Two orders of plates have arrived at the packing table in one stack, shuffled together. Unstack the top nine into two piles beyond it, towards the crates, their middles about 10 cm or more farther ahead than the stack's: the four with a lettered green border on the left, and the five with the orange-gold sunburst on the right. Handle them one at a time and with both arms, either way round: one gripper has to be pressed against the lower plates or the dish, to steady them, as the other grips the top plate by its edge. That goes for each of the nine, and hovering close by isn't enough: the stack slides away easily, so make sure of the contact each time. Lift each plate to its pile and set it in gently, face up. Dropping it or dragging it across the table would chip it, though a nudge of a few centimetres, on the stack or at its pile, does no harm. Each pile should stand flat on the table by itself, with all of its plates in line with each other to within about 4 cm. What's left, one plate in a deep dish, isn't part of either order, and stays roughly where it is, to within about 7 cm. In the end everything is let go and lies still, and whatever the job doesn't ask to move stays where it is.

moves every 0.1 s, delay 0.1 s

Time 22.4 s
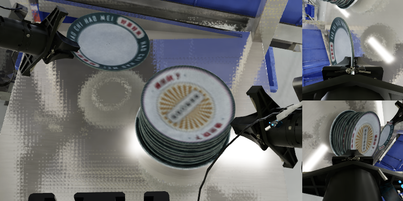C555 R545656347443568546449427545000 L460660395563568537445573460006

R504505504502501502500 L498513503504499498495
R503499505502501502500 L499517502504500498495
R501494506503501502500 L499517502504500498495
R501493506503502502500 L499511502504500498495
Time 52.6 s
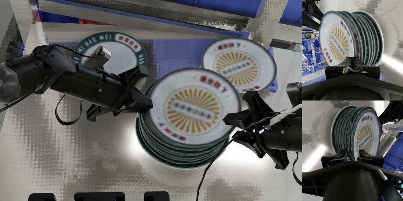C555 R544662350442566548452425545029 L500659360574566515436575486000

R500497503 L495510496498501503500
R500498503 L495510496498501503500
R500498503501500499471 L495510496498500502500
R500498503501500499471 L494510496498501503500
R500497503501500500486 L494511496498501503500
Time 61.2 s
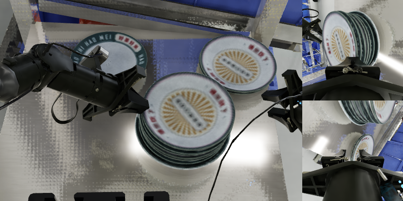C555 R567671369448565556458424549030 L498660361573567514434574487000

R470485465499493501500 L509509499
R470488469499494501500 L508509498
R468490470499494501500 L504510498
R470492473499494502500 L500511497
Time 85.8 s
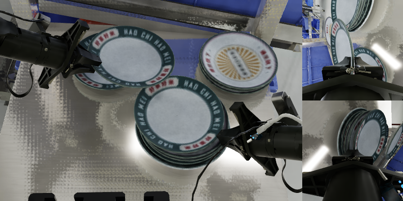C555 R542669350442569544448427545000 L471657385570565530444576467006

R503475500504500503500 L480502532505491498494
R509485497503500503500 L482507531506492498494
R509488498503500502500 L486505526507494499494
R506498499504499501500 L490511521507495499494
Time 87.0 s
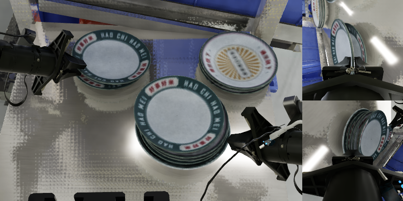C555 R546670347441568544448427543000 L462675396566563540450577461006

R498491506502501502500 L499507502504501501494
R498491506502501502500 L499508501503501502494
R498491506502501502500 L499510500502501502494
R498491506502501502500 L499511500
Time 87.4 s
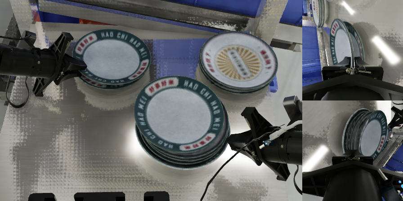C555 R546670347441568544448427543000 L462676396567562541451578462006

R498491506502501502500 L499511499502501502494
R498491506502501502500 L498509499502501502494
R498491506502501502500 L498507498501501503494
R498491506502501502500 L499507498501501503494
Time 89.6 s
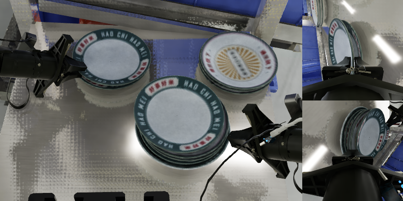C555 R546669348441567545449426544000 L462677397567561543451579464006

R499496501 L499505498
R499496502 L499505498
R499496501 L500505498
R498496501 L500505498
R498496501 L499505498500501501524
R498496501 L499505498500501501524
R499496502 L500503498500501501517
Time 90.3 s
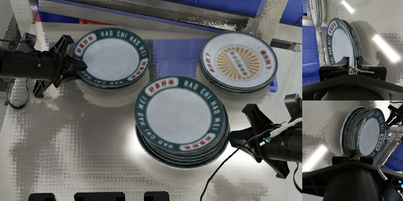C555 R546669348441567545449426544000 L461679397566562543450578464027

R499496501 L502501498
R499496501 L503495498
R499496501 L504493499
R499496501 L504493498
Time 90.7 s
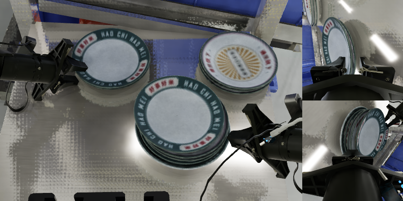C555 R546669348441567545450426544000 L461681396564564542449577462030

R496497503 L500488495
R494498505 L496483491
R493499507 L498477482501505499500
R493500509 L502470475501508499500
R493501509 L512470467500511499500
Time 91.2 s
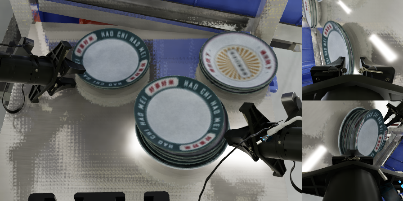C555 R544669350440566545450425543000 L460678392565565540446576464030

R493500509 L520472463499513500500
R494500507 L520477467499512500500
R495500506 L527480466499512499500
R495501506 L531483466499512499500
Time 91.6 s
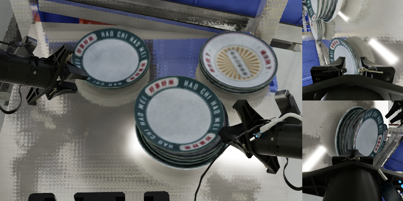C555 R542670351440566545450425543000 L464672383567567532440574471030

R495501505 L530485468499510499500
R496502505 L532486470499510499500
R496503504 L534488470499510499500
R496503504 L532490474499508498500
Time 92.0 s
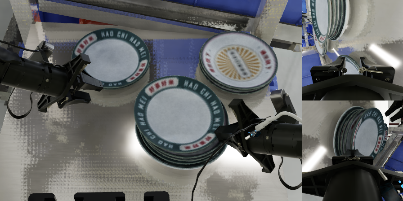C555 R540671352440566546451425544000 L474669373570568524436574477030

R498504501 L532491475499508498500
R500505499 L531491477499507499500
R501506498 L529491480499506499500
R501506497 L520492486500503499500
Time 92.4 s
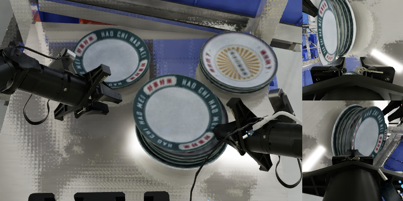C555 R540671353440565547451424543000 L484668365571568516434573482030

R501506496 L517493491500502499500
R501507496 L515493493
R501508496 L515493494500502499500
R501508496 L514493495
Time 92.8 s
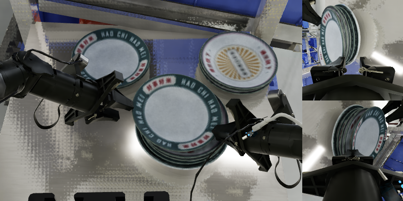C555 R539672353440565547451424542000 L489668363571569514434573483030

R501508496 L513493496
R501508496 L512493496
R501508495 L514494495500503498500
R501508495 L516495495500503498500
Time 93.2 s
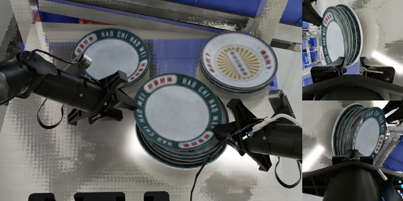C555 R540672354440564548451423542000 L490667362571569515433573484030

R500508495 L515496497
R500508495 L512496500
R501508494 L508495502
R501508494 L505495503
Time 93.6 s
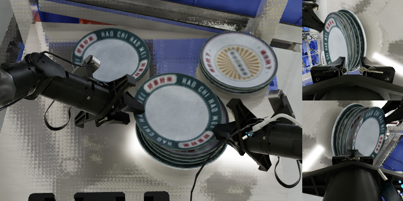C555 R540672354440564548451423542000 L494667361572568513433573486030

R501508494 L504495503
R500508494 L504495503
R500508494 L504495503
R501508494 L503495503
R501508494 L503495503
R501507494 L503496503
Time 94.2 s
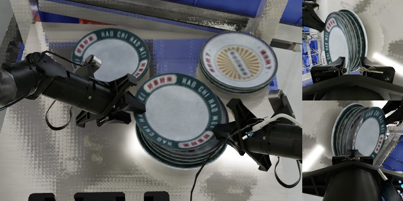C555 R540672354440564548451423542000 L494667361572568513433573486030

R501508494 L503496502
R501508494 L503496502
R500507494 L502497502
R500508494 L502497502
R501508494 L502497502
R501508494 L502496502
R501508494 L502497502
R500508494 L502497502
R500507494 L502496502
R501508494 L502497502
R501508494 L502497502
R501508494 L502496502
R501508494 L502497502
R501508494 L502497502
R500508494 L502497502
R500508494 L502497502
R501508494 L502497502
R502508494 L502497502500500499470
R502509493 L501497501500500499470
R501509493 L501498500500500500485
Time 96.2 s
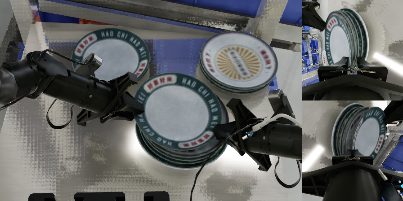C555 R540672354440564548451423542000 L495666362573567513434574487008

R501508493 L499501500498499500493
R501508493 L496491499498499499493
R502508493 L493481499499499497493
R502508493 L489472503499497496493
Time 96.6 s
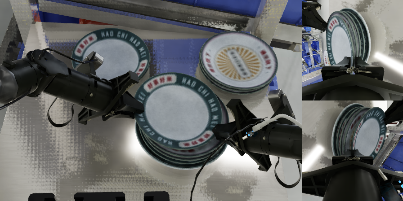C555 R540672354440564548451423542000 L495665361573567513434574488007

R501508494 L485465507498496494494
R501508494 L479466521499492494495
R502508494 L477466530501491493495
R502508494 L482471526503493494495
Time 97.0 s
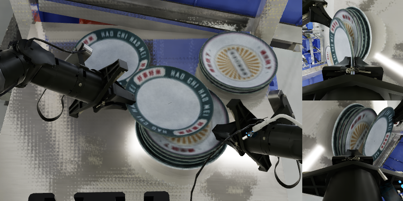C555 R540672354440564548451423542000 L489659366574565516437576482006

R501508494 L481477526503493495495
R501507494 L478483528502492496495
R502507494 L476485530501491496495
R501502494 L473487532501490496495
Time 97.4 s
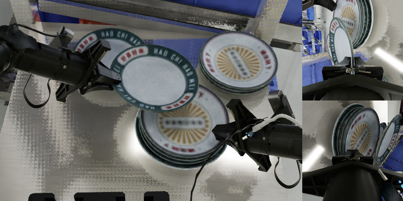C555 R540672354440564547451423542000 L481657375573564523440577477006

R500496494 L471488533502489497495
R500491495 L472489532502489497495
R500484496 L472493532502490497495
R500478497 L472498533502490498495
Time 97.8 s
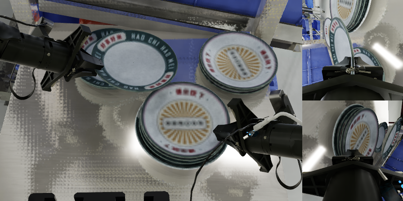C555 R540671353441566547451425545000 L471659385570564531443577470006

R498477498501498499500 L475498530503490498495
R503481494 L479504527503491498495
R508486491 L481507525504492498495
R509490491 L486504521504494498495
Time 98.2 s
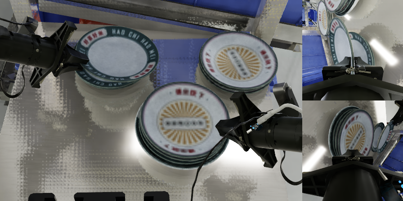C555 R541665352441566546451425545000 L464666392567566536446575463006

R511500493 L491504515504496498495
R511508494 L494503511505497498495
R510512494 L496501508505498497495
R507513495 L498499506504499497495
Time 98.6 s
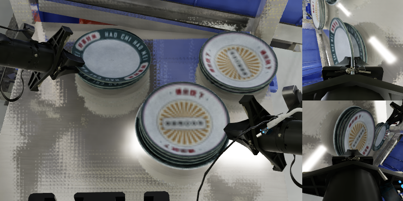C555 R545666350441566546450425544000 L461672395566565539447576462006

R505513496 L498500504503499498495
R503512497 L498501502
R502510497 L497503501
R501507497 L497502501
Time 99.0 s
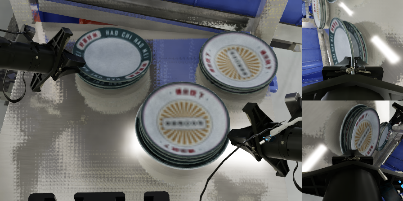C555 R547670349441566546450425543000 L462673396567563540448578464006

R500504497 L497504500
R499502497 L496506500
R499501498 L496508499
R499501498 L496509499
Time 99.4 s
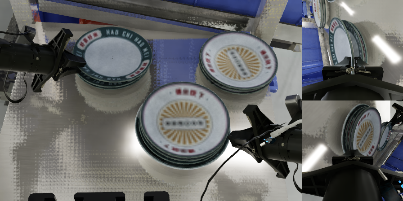C555 R547671349441566546450425543000 L462674397567562541449579465006

R498501497 L496507498
R498501497 L496506498
R498501497 L496506498
R498501497 L496506498
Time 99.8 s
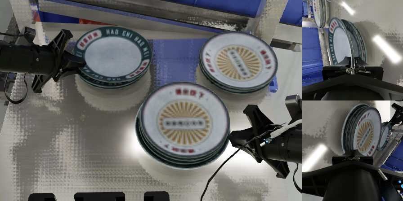C555 R547671349441566546450425543000 L462674397567561541449579465006

R498501497 L496506498
R499501498 L496506498
L496506498
L496505498
L496505498
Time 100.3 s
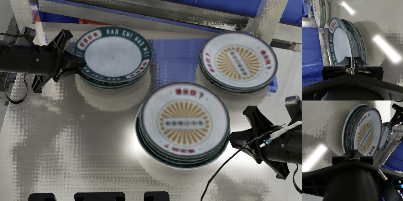C555 R547671349441566546449425543000 L462674397567561542450579465006

L497505498
L497505498
L497504498
L496505498
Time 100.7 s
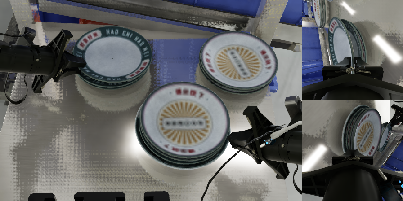C555 R547671349441566546450425543000 L462674397567561542450579465006

L497505498
L497505498
L497505498
L497505498
L496505498
L497504498
L497504498
L497504498
L497504498
L497504498
L497504498
L497504498
R500501503500497500530 L497504499499500501525
R500501507501494500530 L497503499499500501525
R501500510501491500520 L494496495500500501517
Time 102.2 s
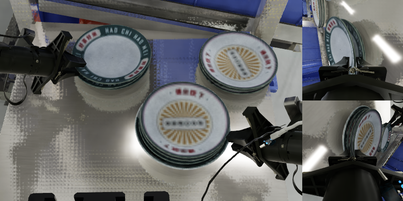C555 R546672349439566544449425543027 L461675397566562542449578464028

R502499512502490499500 L493491489500502500500
R502498509502493499500 L502479480501506499500
R501498504501496499500 L510470473502510498500
R500497501501497499500 L521472465501513499500
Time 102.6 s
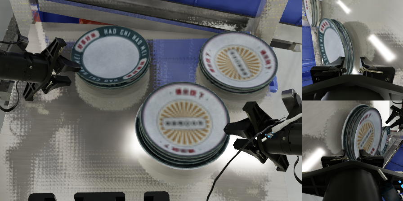C555 R547673352436566540447425539029 L457677391563566540445575462030

R500497501 L529475462501515499500
R500497501 L533477463501515498500
R500497501 L538479463501515498500
R500497501 L540481465501515498500
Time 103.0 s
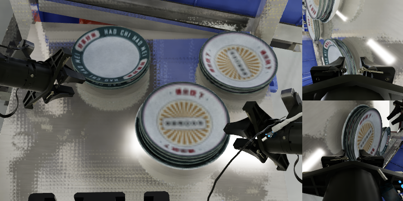C555 R547673352436566539447425539029 L463674380566568531439573468030

R500497501 L540482467501514497500
R500497501 L541483468501513497500
R500497501 L542484468500512497500
R500498500 L541485470501511497500
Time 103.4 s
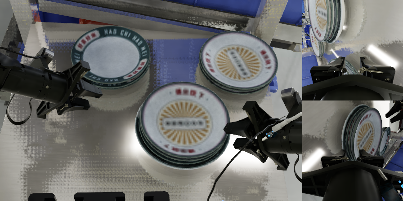C555 R547672352436566539446425538029 L474672370569569522435572476030

L537486475501509497500
L532487481501508497500
L528486485501506497500
L524486488501505497500
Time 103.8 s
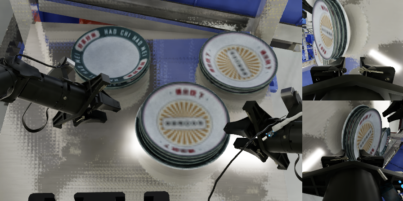C555 R547672352436566539446425538029 L483672364570570516433572481030

L521486489501504497500
L517487492501504497500
L516487494501504497500
L516487495501503497500
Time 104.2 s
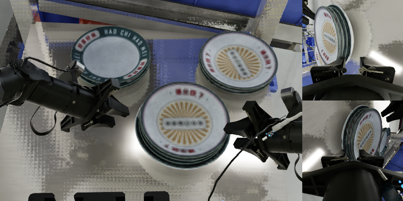C555 R547672352436566539446425538029 L486672361570570515433572482030

L517487496501503497500
L517487497502503497500
L518487497502504496500
L516486498502503496500
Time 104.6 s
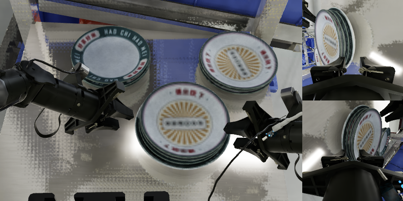C555 R547672352436566539446425538029 L488672360570570514432571482030

L513486500502503496500
L511487501501502496500
L511486501501502496500
L511487501501502496500
L511487501501502496500
L511487501501502496500
L511487501501502496500
L510487501501502496500
L510487501501502497500
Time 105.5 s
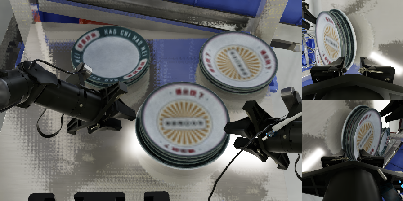C555 R547672352436566539446425537029 L489671360570570514432572484030

L509490499501502497500
L508491498500502497500
L507492498500502498500
L507492498500502498500
